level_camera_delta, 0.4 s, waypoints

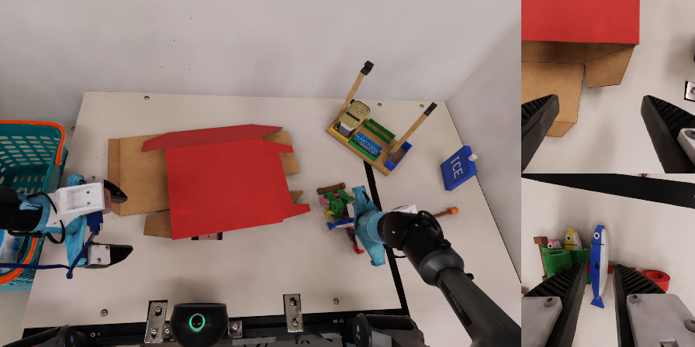R 287 682 247, -1 93 37, 28 36 -89, 30. L -212 622 207, 58 79 19, 25 5 -97, 92. Camera 711, 9 88 47, 99 -10 0

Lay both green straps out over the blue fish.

R499496491497500500501 L500500500500499500501
